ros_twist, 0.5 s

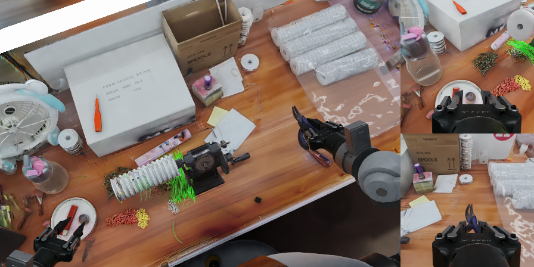R 344 -338 109, 73 -2 -68, -2 -100 1, 23. L 348 298 68, 54 -45 -71, -65 -76 -1, 37. Camera 118 60 1018, 32 -14 -94, -40 -92 0

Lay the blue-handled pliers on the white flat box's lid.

right_twist: {linear: {x: 0.081, y: 0.114, z: 0.029}, angular: {x: -0.01, y: -0.01, z: 0.05}}
right_gripper: {position: 0.000}
left_twist: {linear: {x: -0.043, y: -0.130, z: -0.004}, angular: {x: 0.00, y: 0.00, z: -0.17}}
left_gripper: {position: 0.040}
